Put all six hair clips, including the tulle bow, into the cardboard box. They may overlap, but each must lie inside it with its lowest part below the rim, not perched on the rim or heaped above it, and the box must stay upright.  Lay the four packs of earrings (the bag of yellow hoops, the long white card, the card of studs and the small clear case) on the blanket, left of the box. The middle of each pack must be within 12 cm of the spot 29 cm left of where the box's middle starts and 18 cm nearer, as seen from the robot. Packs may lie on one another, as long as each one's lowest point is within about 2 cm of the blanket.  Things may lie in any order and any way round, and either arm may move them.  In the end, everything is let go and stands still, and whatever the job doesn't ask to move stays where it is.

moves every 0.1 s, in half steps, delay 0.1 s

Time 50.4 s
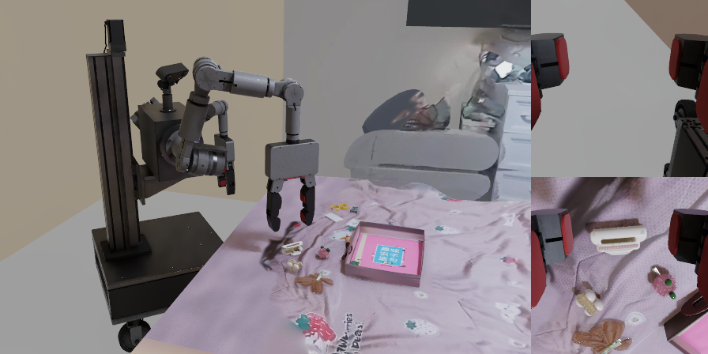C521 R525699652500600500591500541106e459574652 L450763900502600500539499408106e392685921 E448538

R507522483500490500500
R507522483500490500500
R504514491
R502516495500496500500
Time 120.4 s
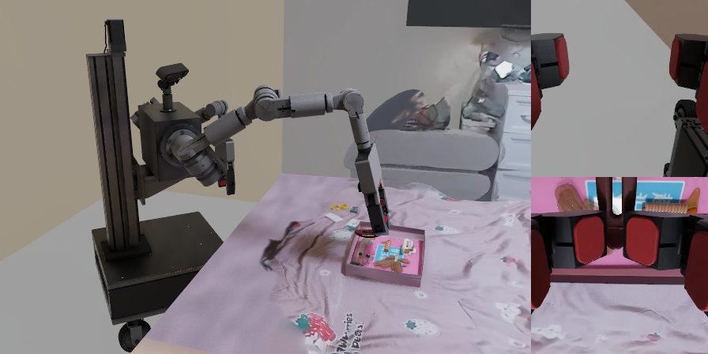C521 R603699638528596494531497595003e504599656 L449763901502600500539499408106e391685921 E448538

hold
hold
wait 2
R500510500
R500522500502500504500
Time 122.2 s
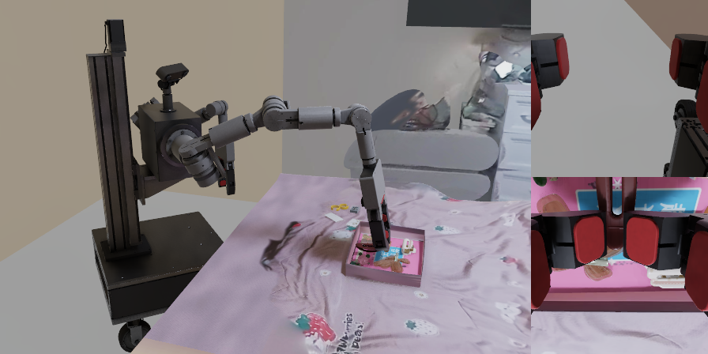C521 R603713638523597494532498595007e511607657 L450763901502600500539499408106e392685921 E448538

R502496499500500500525
R500496500500500500529
R500494500500500500523
R500494500500500500539
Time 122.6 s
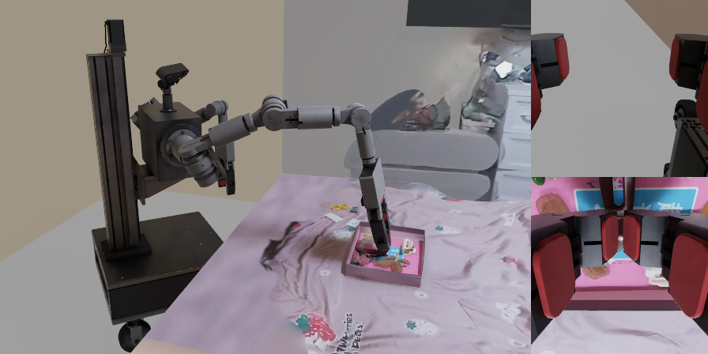C521 R604713638523597495532497595033e510607657 L450763901502600500539499408106e392685921 E448538

R500490500
R500486500
R500462500500500496500
R500440500499500494509
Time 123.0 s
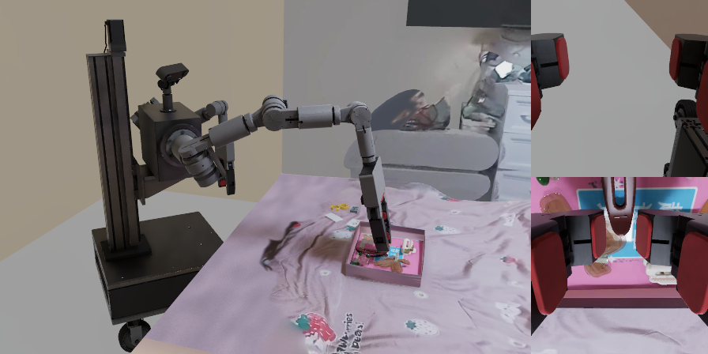C521 R603710638523597495532497595057e509605657 L449763901502600500539499408106e392685921 E448538

R503426501498500492540
R500428500498500492540
R500456500500500496526
R500486500500500500512
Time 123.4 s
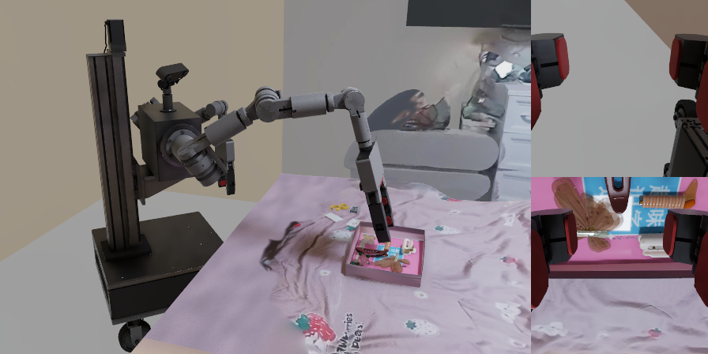C521 R604697638529596494532496595100e505600656 L450763901502600500539499408106e392685921 E448538

hold
hold
hold
hold
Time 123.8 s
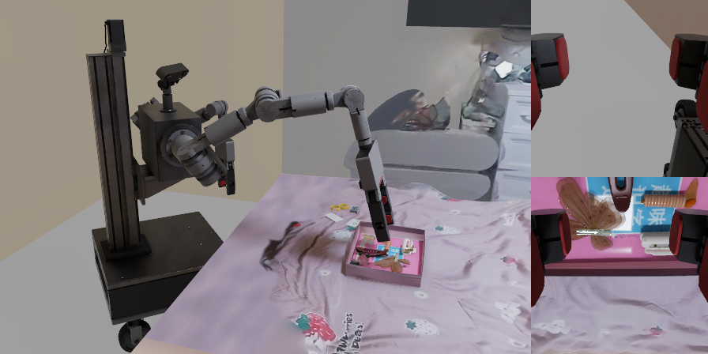C521 R603696638528596493532497595106e504598657 L450763900502600500539499408106e392685921 E448538

R486482512e489486501
R445440538503500505500e471464509
R399390565507498512500e452444521
R357362576507498514500e433432527
R336358566505500513500e416426522
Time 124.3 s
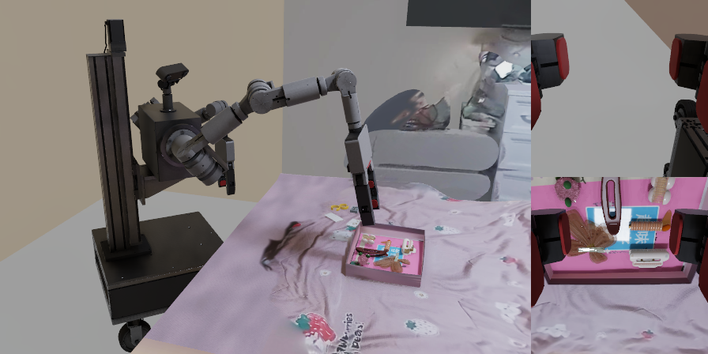C521 R584677649521598497531496595106e496590660 L449763901502600500539499408106e392685921 E448538

R348378546502500512500e423442518
R399422526500500509500e455468513
R457468509e482488505
R491492500
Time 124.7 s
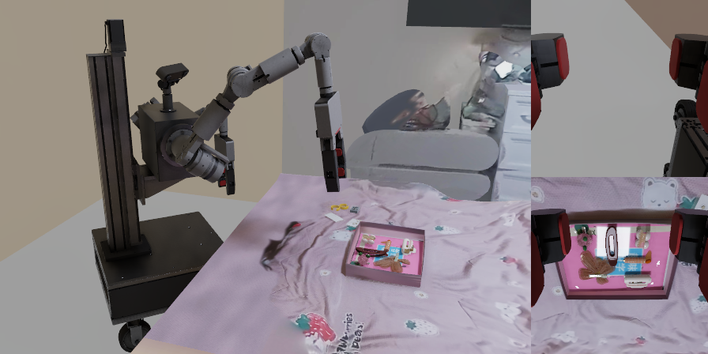C521 R562660655515599498532497595106e485581662 L449763901502600500539499408106e391685921 E448538

hold
hold
hold
hold
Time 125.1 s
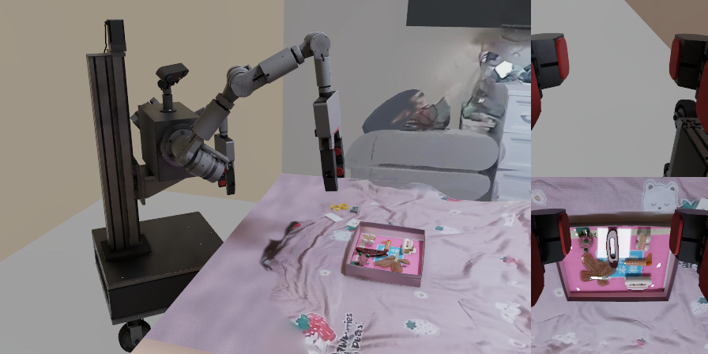C521 R562660655515599498532498595106e485581663 L449763901502600500539499408106e391685921 E448538

hold
hold
hold
hold
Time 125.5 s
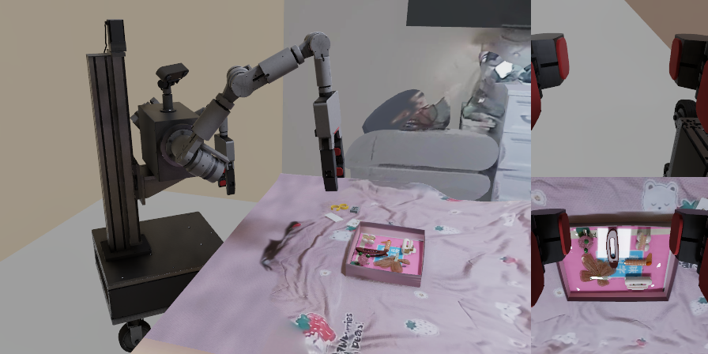C521 R562660655515599498532498595106e485581663 L449763901502600500539499408106e391685921 E448538

hold
hold
hold
hold
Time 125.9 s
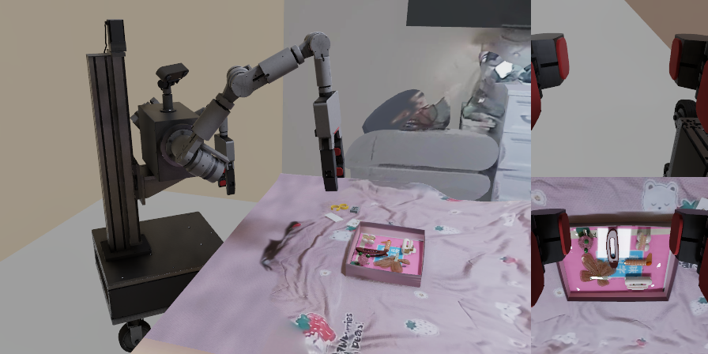C521 R562660655515599498532498595106e485581663 L449763901502600500539499408106e391685921 E448538

done
